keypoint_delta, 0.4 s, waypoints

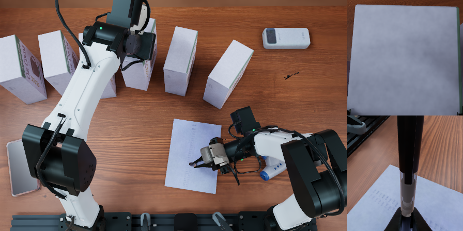R 64 862 134, -87 43 -25, -30 -6 95, 10. L -101 704 436, 9 86 50, 98 2 -22, 62. Camera 911, -1 95 31, 100 1 0

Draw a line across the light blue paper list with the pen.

R555504468492513557507515540 L494493493468497508551501492
